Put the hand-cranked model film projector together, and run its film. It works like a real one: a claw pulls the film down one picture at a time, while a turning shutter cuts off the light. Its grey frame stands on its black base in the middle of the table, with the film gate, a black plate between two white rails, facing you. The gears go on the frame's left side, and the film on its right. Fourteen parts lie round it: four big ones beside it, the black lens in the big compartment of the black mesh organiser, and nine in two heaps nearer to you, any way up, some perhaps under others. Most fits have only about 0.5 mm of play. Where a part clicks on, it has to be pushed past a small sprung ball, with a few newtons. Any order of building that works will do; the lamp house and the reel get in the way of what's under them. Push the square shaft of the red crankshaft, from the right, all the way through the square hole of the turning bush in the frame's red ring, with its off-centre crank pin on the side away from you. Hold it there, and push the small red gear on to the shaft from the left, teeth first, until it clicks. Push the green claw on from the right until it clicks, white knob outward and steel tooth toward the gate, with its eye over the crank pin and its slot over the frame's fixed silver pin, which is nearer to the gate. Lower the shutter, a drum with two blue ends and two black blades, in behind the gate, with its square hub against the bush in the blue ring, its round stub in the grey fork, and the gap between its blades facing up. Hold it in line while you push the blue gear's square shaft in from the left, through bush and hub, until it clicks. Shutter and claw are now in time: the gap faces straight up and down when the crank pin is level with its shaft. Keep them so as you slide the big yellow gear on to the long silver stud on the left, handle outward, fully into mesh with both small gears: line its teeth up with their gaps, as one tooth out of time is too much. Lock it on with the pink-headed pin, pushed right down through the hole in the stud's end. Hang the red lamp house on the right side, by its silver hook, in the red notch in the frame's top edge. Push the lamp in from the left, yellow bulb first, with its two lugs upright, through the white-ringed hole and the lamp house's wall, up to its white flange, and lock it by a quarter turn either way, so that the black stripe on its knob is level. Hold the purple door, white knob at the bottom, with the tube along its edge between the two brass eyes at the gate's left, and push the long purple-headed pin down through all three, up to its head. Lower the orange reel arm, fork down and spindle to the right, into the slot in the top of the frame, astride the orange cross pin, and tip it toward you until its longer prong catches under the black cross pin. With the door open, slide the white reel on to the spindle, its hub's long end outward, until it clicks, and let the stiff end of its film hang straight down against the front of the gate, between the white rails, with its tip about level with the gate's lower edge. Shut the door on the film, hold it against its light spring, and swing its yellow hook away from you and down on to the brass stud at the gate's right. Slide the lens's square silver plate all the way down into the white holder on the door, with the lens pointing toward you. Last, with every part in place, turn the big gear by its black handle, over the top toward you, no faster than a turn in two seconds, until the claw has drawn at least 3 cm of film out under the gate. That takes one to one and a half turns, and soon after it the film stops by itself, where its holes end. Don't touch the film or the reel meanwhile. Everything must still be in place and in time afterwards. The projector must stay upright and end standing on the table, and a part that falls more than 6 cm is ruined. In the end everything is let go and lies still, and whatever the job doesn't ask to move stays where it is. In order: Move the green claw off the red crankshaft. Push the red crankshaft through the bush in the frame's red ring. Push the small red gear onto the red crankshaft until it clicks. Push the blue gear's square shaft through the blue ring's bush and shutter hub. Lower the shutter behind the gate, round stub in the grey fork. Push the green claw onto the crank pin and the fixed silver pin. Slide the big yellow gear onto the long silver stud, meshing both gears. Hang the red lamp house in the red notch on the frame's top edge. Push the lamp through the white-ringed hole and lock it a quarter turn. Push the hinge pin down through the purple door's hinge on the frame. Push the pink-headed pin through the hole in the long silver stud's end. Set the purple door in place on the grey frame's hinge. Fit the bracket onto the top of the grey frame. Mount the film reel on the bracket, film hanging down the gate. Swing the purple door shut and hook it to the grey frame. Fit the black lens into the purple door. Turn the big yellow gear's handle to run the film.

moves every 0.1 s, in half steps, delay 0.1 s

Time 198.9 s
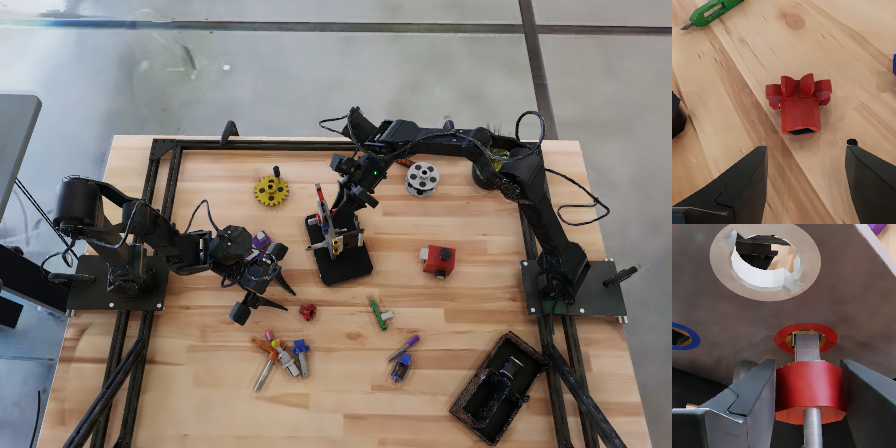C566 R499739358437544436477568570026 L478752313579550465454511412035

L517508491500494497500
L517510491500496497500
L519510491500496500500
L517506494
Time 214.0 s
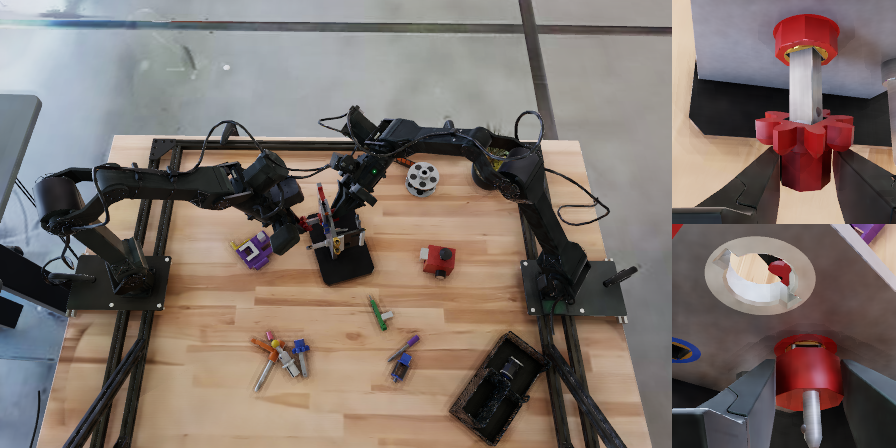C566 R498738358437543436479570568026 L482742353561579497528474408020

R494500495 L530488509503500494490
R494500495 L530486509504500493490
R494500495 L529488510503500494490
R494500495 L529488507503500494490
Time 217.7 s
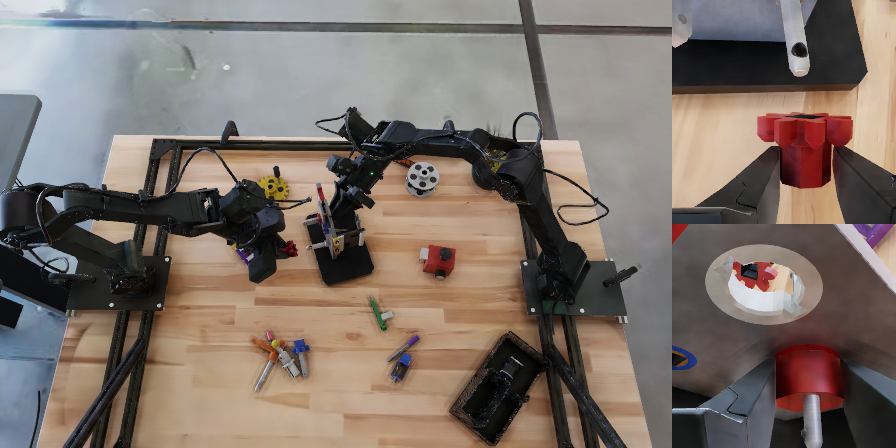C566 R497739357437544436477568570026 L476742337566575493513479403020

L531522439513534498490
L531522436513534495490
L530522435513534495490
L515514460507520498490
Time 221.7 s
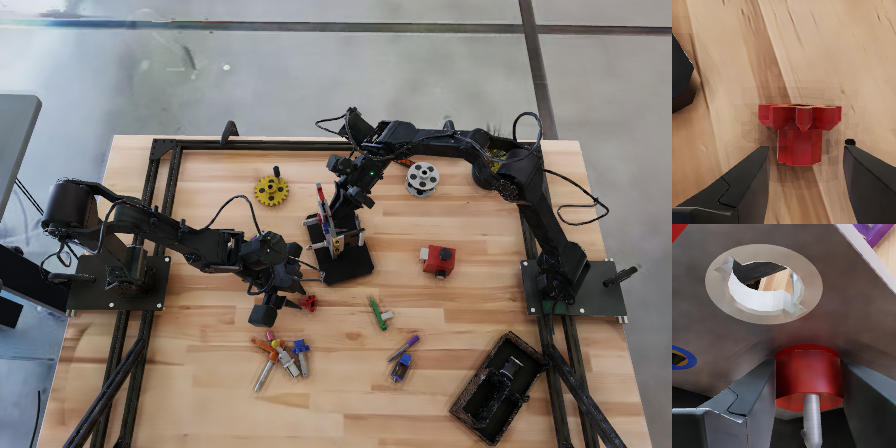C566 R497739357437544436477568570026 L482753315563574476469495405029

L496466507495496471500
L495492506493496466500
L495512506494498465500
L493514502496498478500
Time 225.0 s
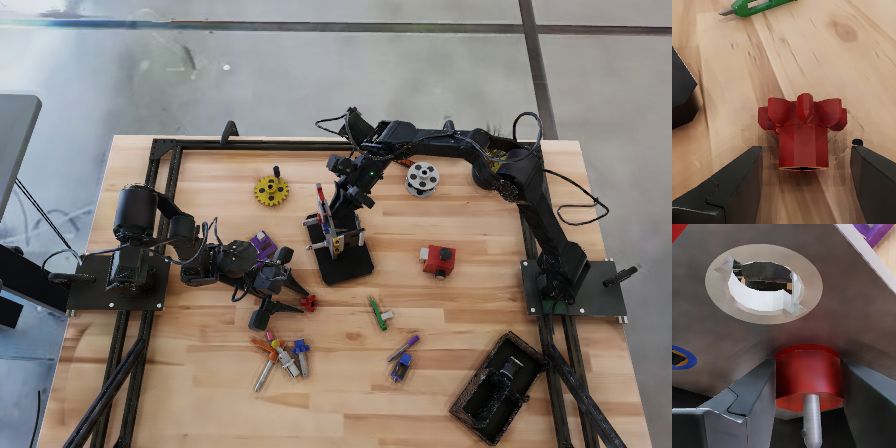C566 R497739357437544436477568570026 L484757314586544474471500404035

L507502498
L504502498
hold
hold
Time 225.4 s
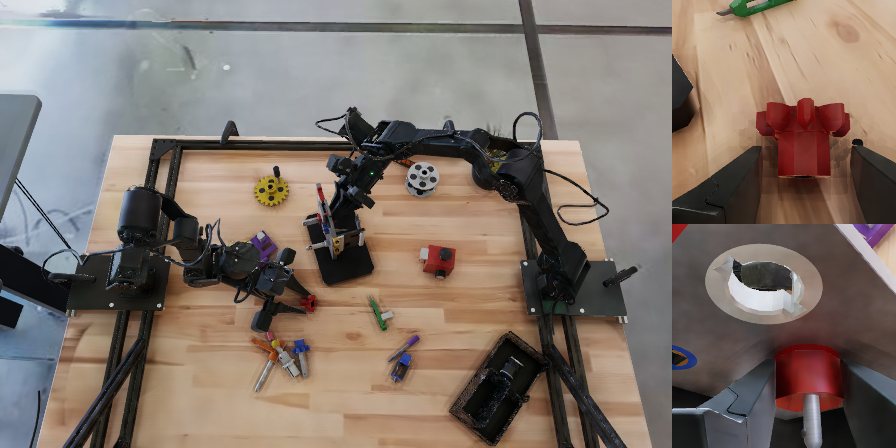C566 R497739357437544436477568570026 L485758314586544474471500404035

hold
hold
L501500501500500500464
L501500501500500500464
L500498500500500500476
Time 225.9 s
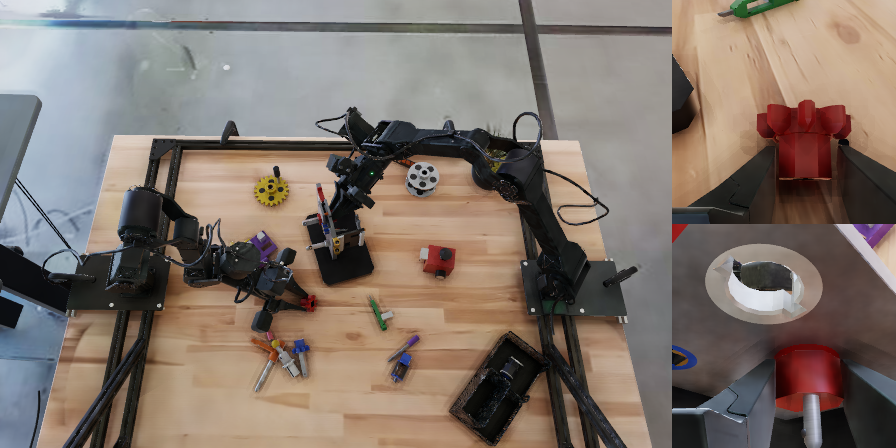C566 R497739357437544436477568570026 L486757314586544474471500404022

L499502499500500500481
L500500500500500500481
L500500500500500500481
hold
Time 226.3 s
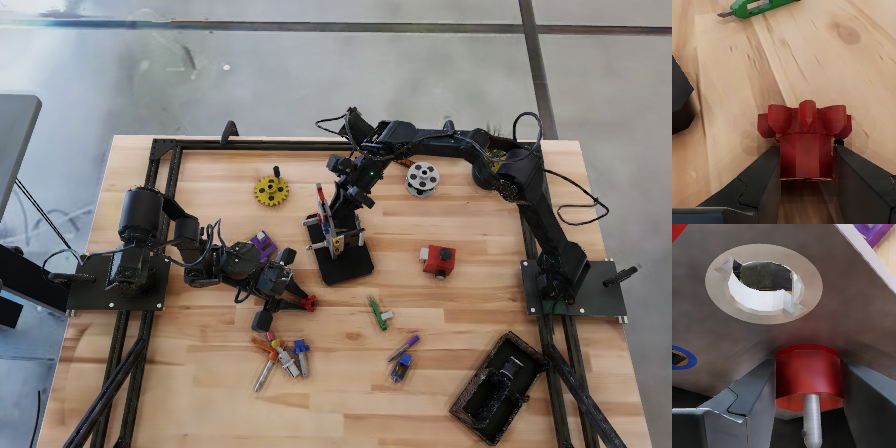C566 R497739357437544436477568570026 L486757314586544474471500404020

hold
L500490500
L500476500
L499442501
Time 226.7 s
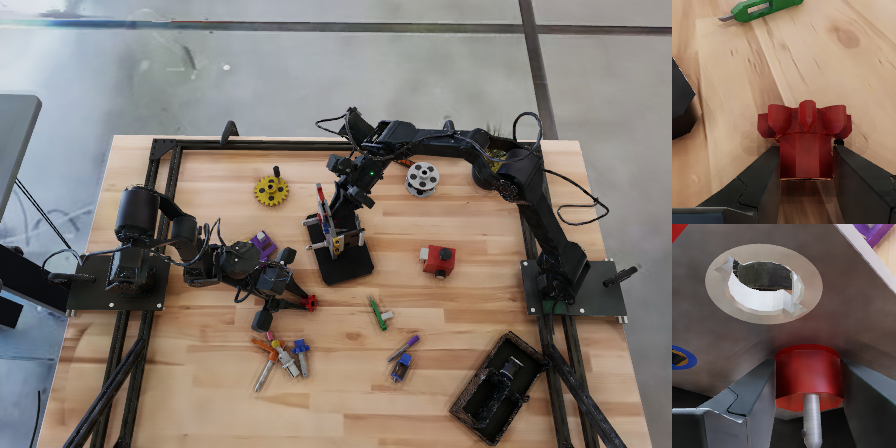C566 R497739357437544436477568570026 L486755314586544474471500404020

L497416500
L497444500
L500480500
hold
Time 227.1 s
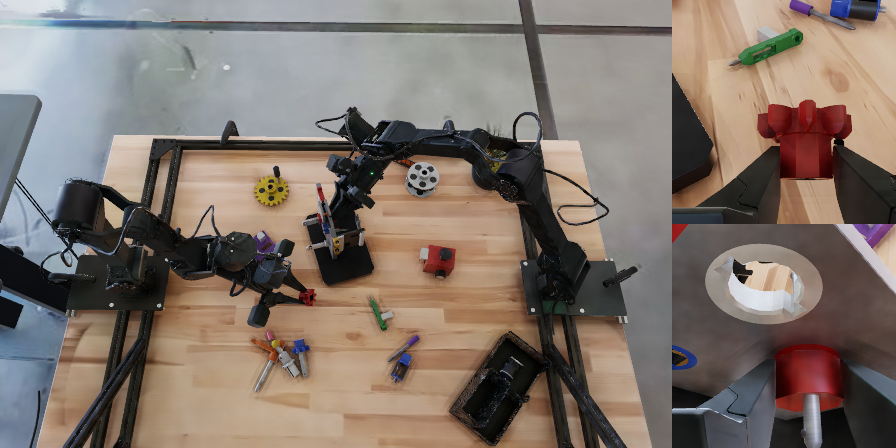C566 R497739357437544436477568570026 L486745314586544474471500404020

hold
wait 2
L492500517500494506490
L484498535500488511490
L471502552499478518490
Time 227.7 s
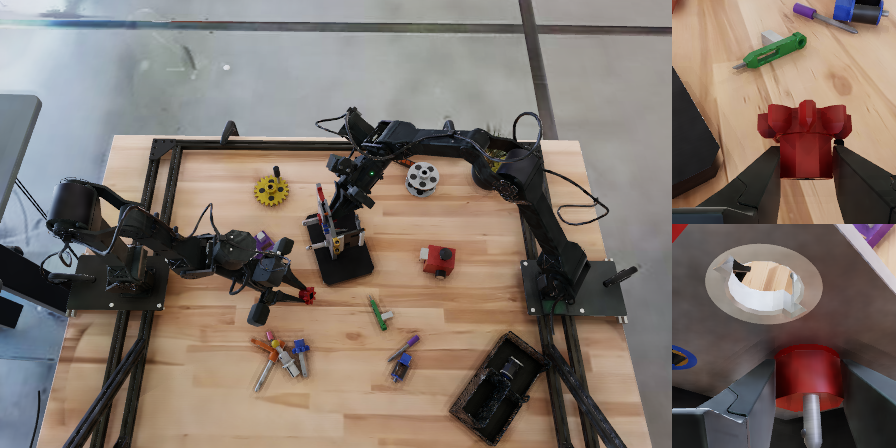C566 R497739357437544436477568570026 L485744316586545476473500404020

L461502560499474521490
L468502547499480516490
L472502548499480516490
L470502556499474518490
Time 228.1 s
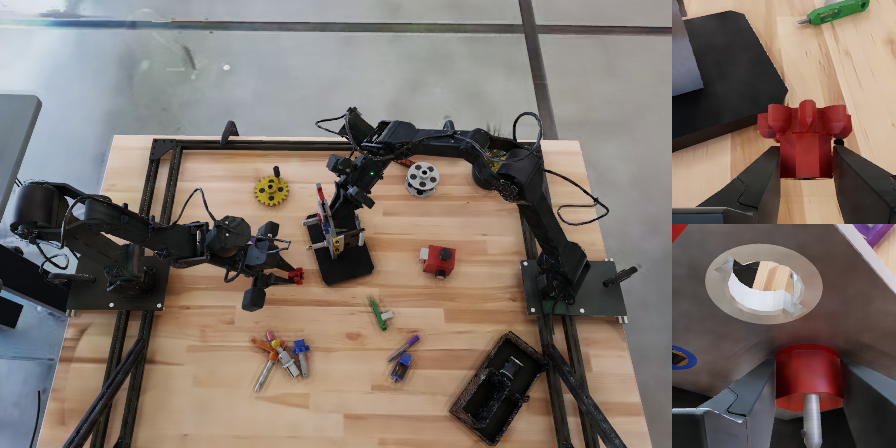C566 R497739357437544436477568570026 L478744327582556489489497401020

L475496569500468524490
L482492570498468526490
L492492544499480516490
L499492537499484513490
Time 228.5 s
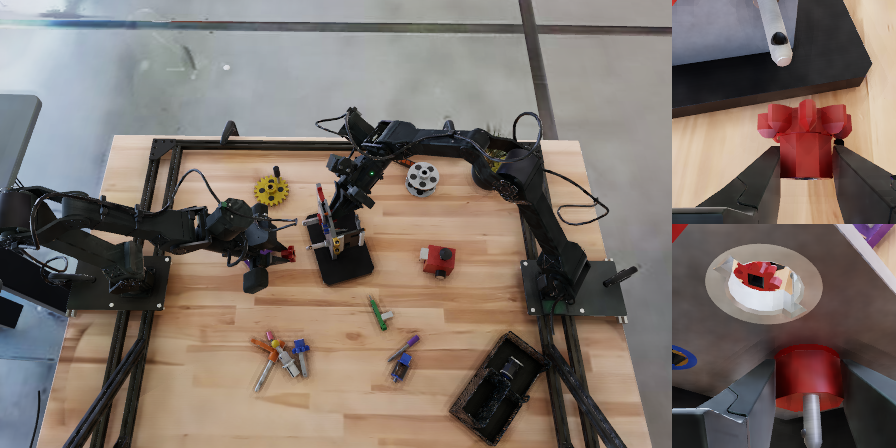C566 R497739357437544436477568570026 L474744340572569505510497401020

L506490538499484513490
L506486544501482514490
L503494530500486511490
L505494521499490507490
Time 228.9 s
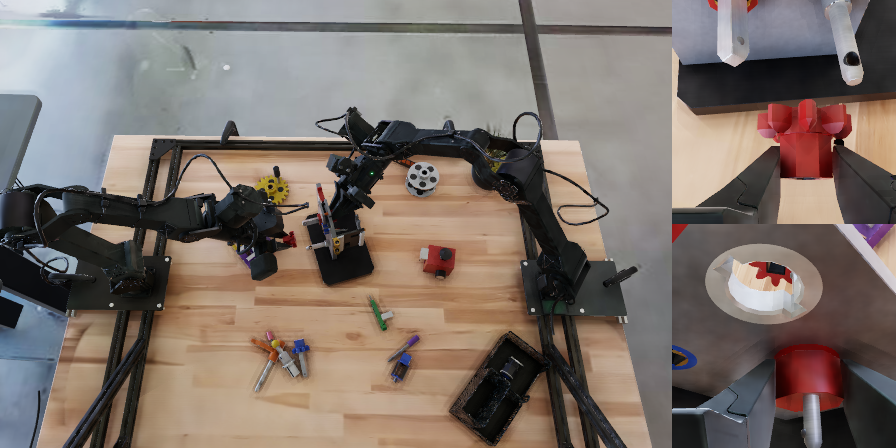C566 R497739357437544436477568570026 L475741346566574513520499402020

L506496520499492507490
L506496520500494506490
L505498515499494504490
L503498511
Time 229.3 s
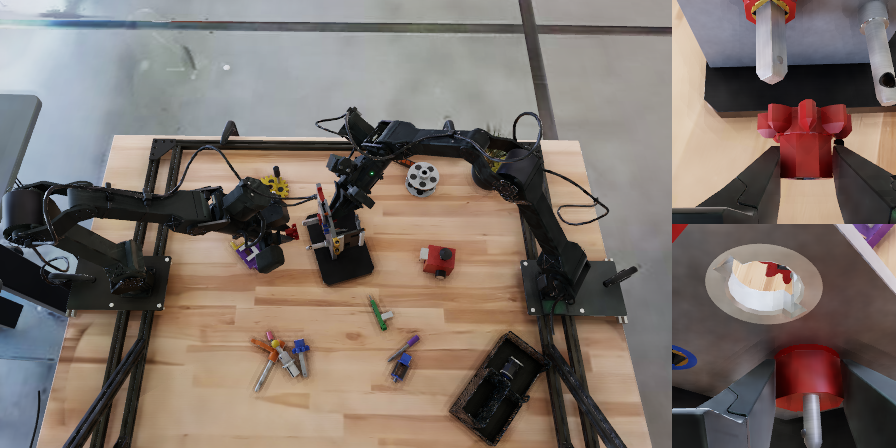C566 R497739357437544436477568570026 L476741350563577515524499403020

L503498508500496503490
L505498510
L505498510500496503490
L503498508499496504490
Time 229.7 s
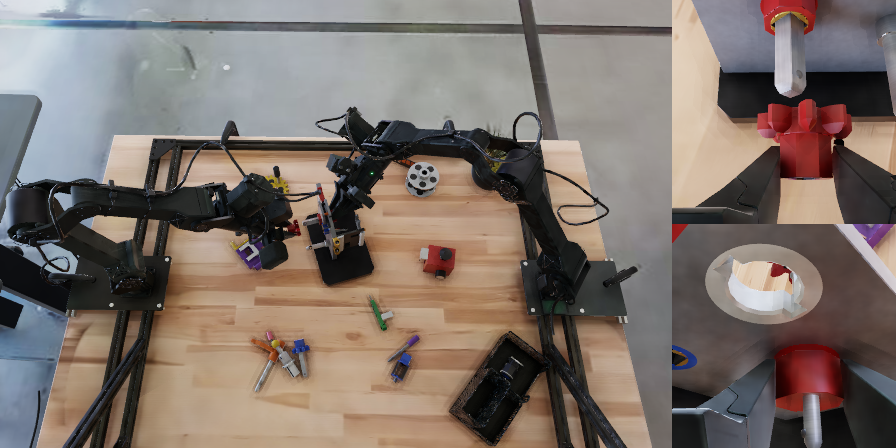C566 R497739357437544436477568570026 L477740351561577517527500404020

L502498507
hold
hold
hold
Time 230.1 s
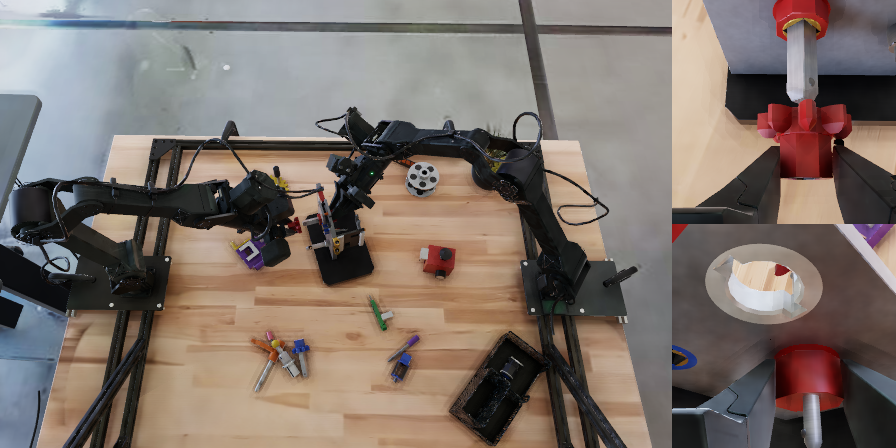C566 R497739357437544436477568570026 L477740352560578517528499404020

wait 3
L507500501
L511498502
L512498505
L510500504
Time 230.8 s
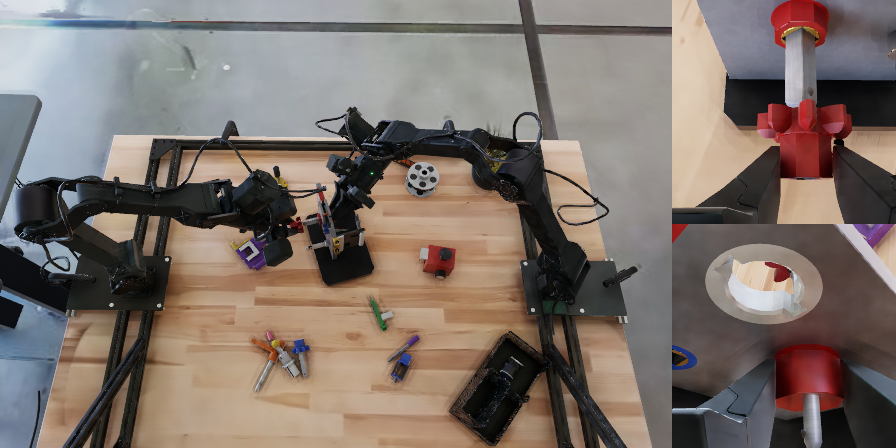C566 R497739357437544436477568570026 L479740353560579517528499404020

L506500503
L506500503
L509500502
L509500502
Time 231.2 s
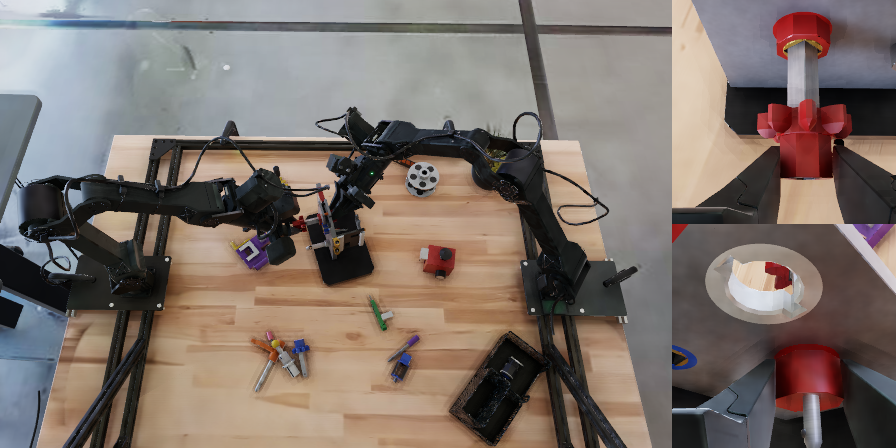C566 R497739357437544436477568570026 L480740353559579517528500404020

L509500502
L509500502
L510498504
L506500503
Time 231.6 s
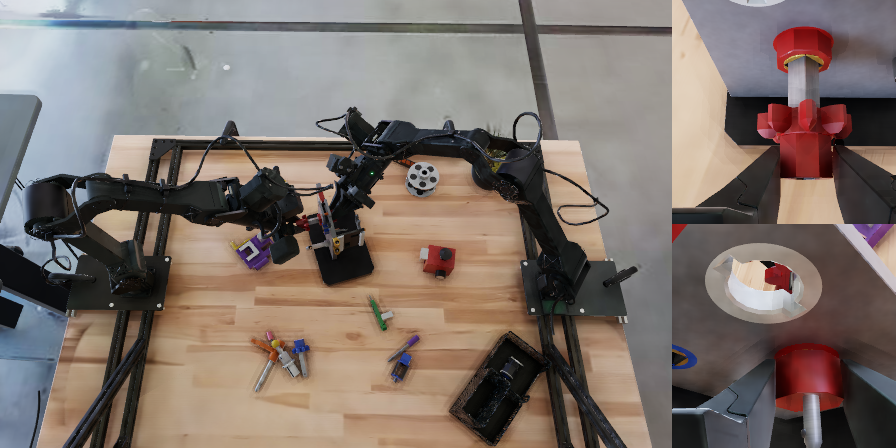C566 R497739357437544436477568570026 L482740354559579517528500404020

hold
hold
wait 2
L507500501
L514500502
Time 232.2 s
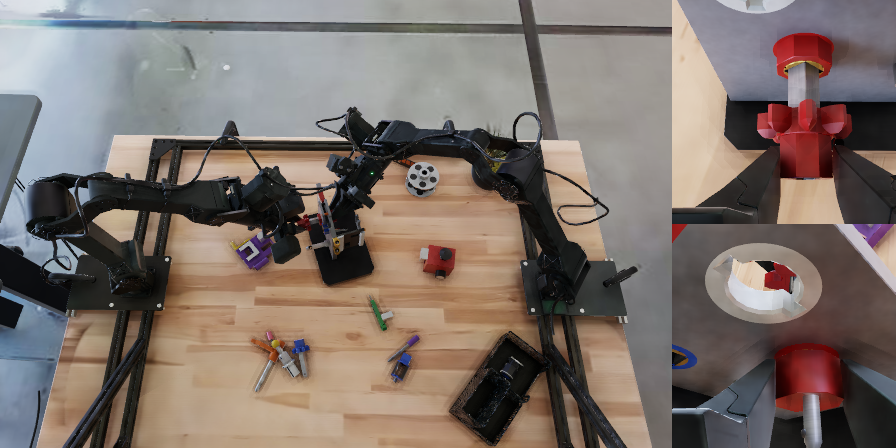C566 R497739357437544436477568570026 L482740354559579517528500404020

L511498502
L511498502
L513498504
L514498505
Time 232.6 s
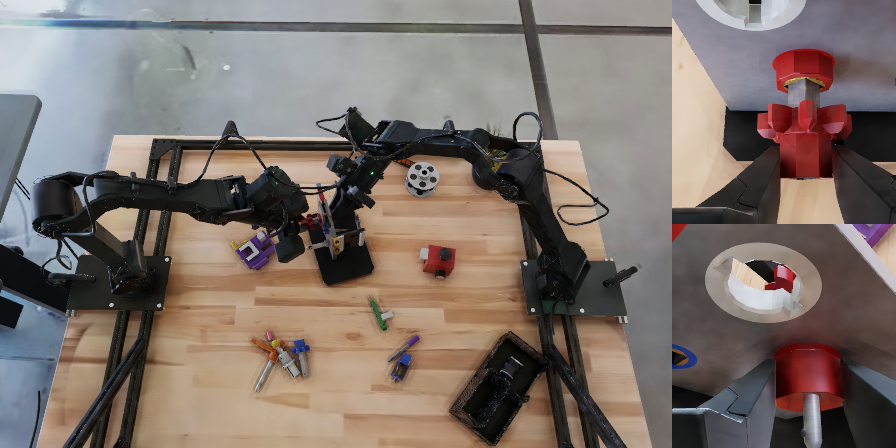C566 R497739357437544436478568569026 L485740355559579517528500404020

L509498502
L507498501
L510498501
L511498502
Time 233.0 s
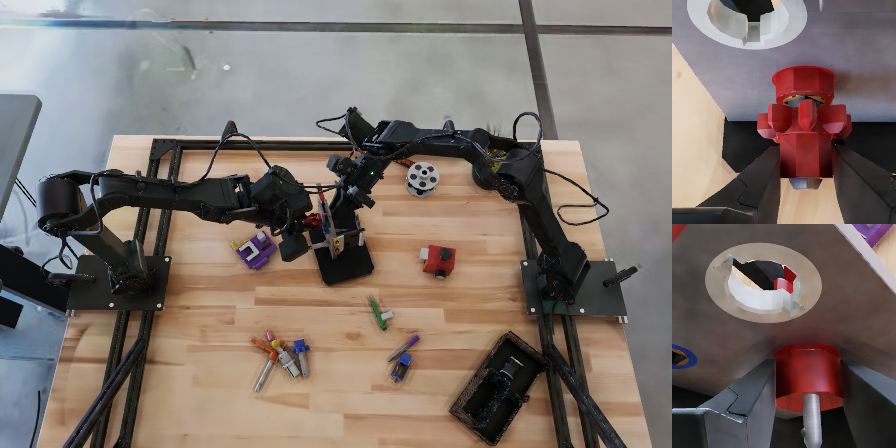C566 R497739357437544436478568569026 L486740355559579517528500404020

L511498502
L507498501
L503498500
L504498501
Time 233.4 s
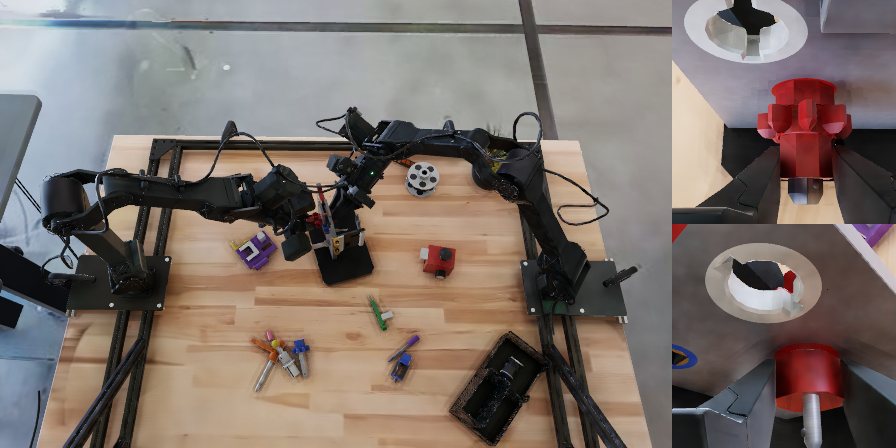C566 R497739357437544436478568569026 L487740355559579517528500404020

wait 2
R501500499500502500490 L503498500500502500490
R500500497500506500490 L504498501501506499490
R504502498500512500490 L507498501501512499490
R506500497497514500490 L507500501500516500490
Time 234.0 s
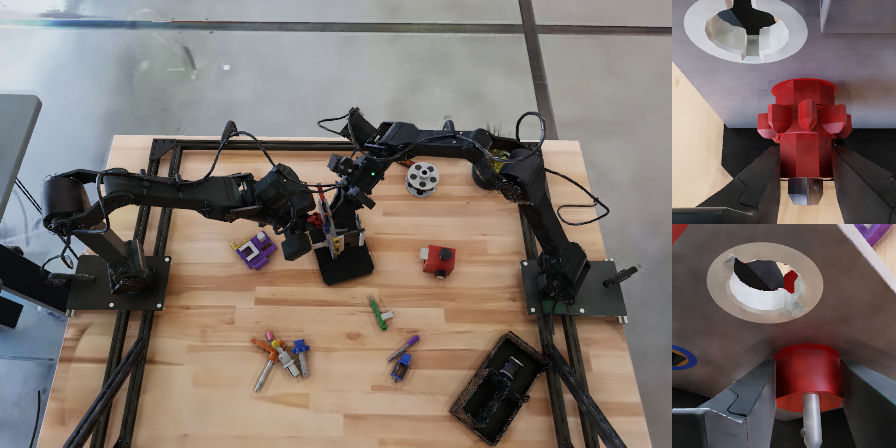C566 R497739357435544438479568571026 L488740356559579516526500404020

R507502495497518500490 L510498501501518499490
R507502495500520500490 L510498504501520499490
R505502494500512500490 L507498501500514500490
R504500496500512500490 L508498500500512500490
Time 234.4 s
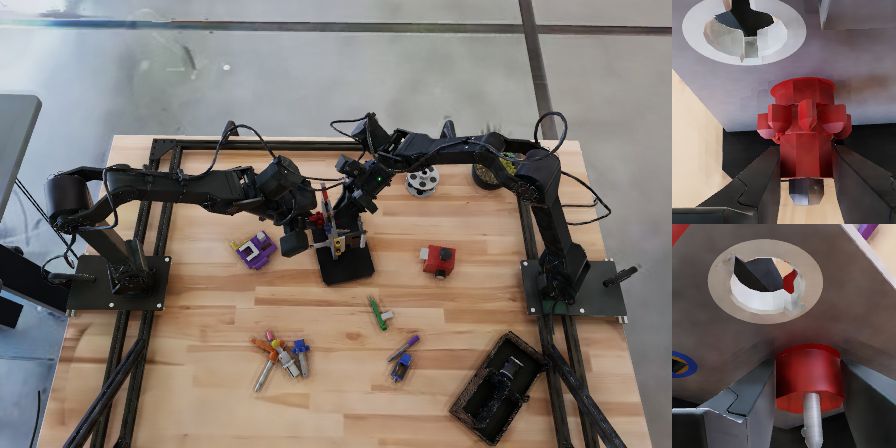C566 R498738357428543446487568572026 L489740356561579509515500401020

R504498496501514501490 L510498501503514500490
R505502494500514500490 L507498501501514499490
R505500494499512499490 L507498501501516499490
R504500496499514499490 L509498502500516500490
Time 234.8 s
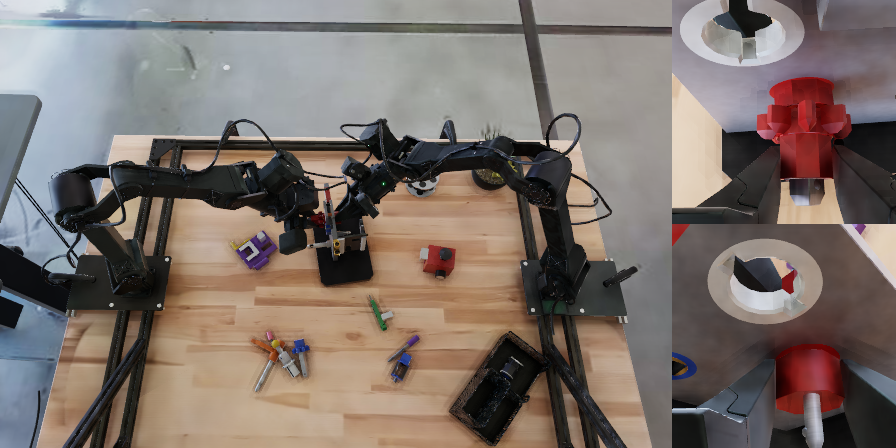C566 R500739357423544453494568573026 L490740356561579504507500400020

R505500494500514500490 L508498500501514501490
R505500494499514501490 L508500500503514500490
R505500494499516501490 L508498500501516499490
R504500496500512500490 L508498500500512500490
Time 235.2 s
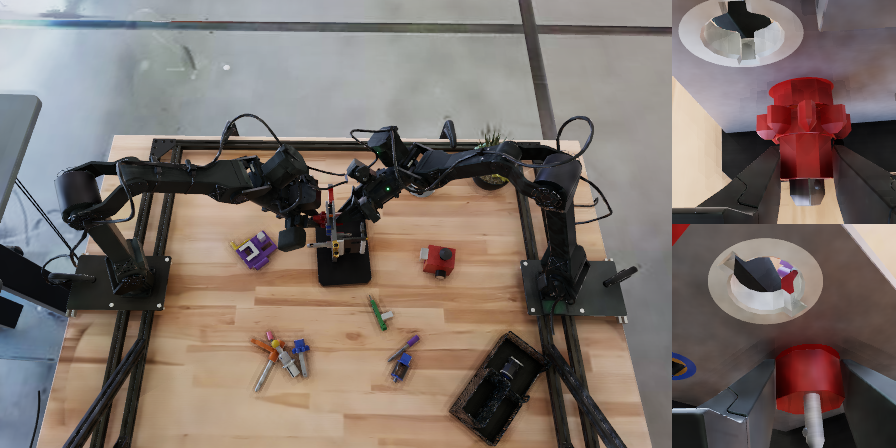C566 R501739356419543461502568573026 L491740357561579497495500400020

R504500496500510500490 L508498500500510500490
R504500496500510500490 L506500500501510499490
R503500494500502500490 L504498498501502499490
R498500496500492500490 L500500494500494500490
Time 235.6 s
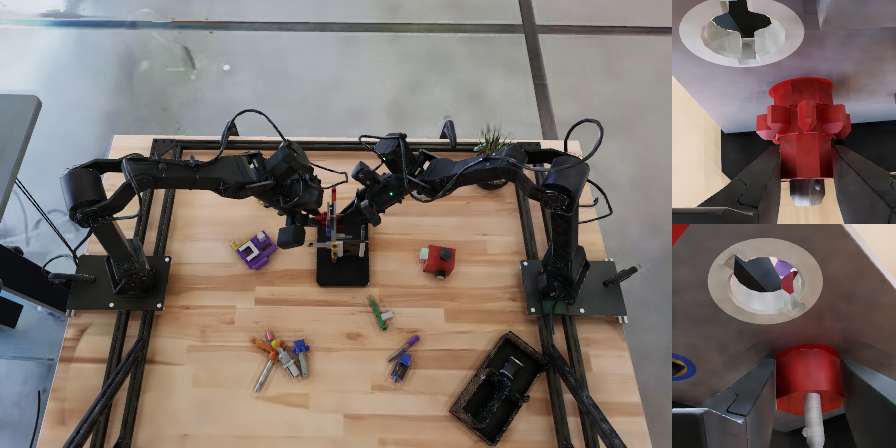C566 R502739355417544466506568573026 L492740356561579493489500401020

R496498499500494500490 L501500496
hold
hold
hold
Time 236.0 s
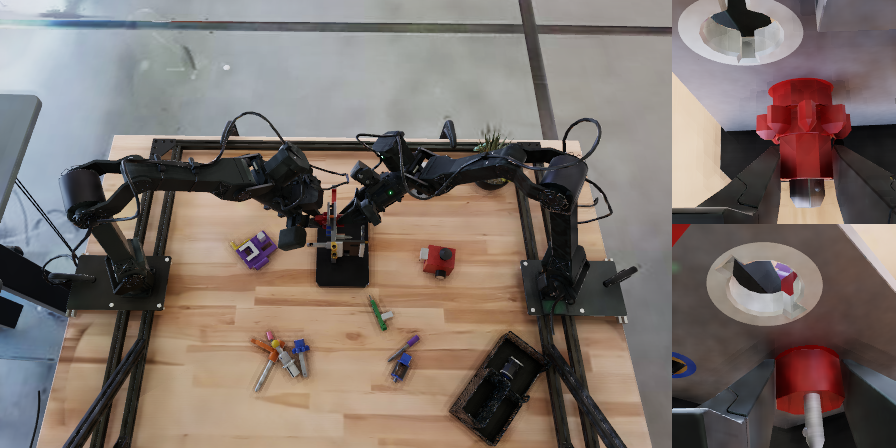C566 R502739355418544464504568573026 L492740356561579496493500400020

hold
R499500499500500500514
R499500499500500500510
R499500499500500500508
R500496500
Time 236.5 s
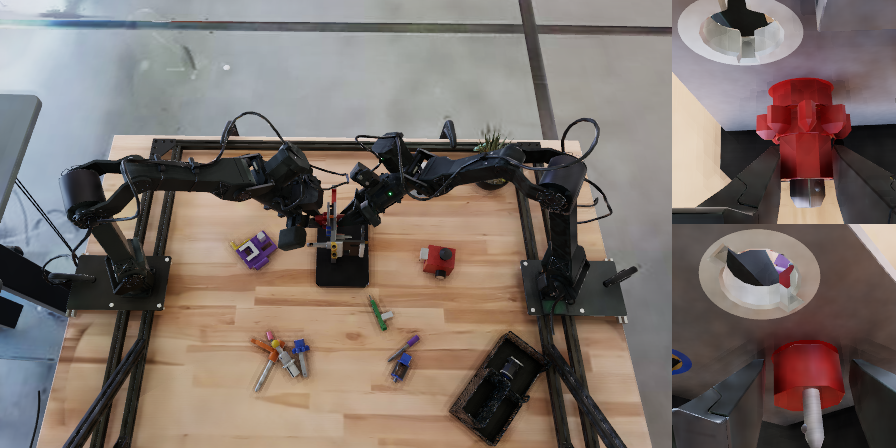C566 R502739355418544463504568573035 L492740356561579496493500400020

R499496499
R497494500
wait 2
R506498500 L500498500497500500490
R511498500 L499500499493500499490
R516500501 L500498497493502499490
R516500501 L499500499494502500490
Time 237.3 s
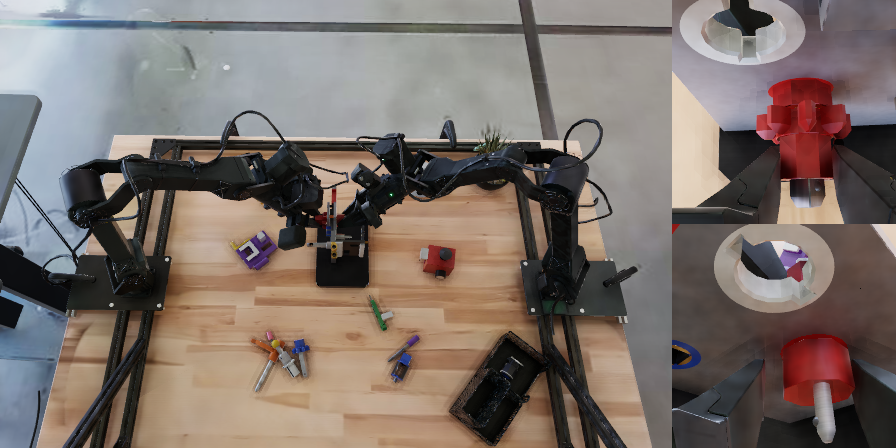C566 R502739354418544463504568573035 L492740356561579494493498400020

R514500499 L501498499494500500490
R513502501 L500498500494500500490
R511500502 L500498500494500500490
R511500502 L500500500494500500490
